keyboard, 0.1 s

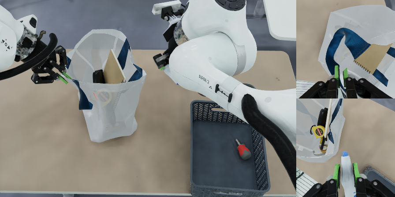R 48 729 617, -32 90 31, 82 10 56, 24. L -254 817 633, 43 90 9, 65 -38 66, 7. Camera 1045, 0 83 56, 100 0 0

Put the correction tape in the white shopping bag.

R> a5 r1 w3 x23 L> x7
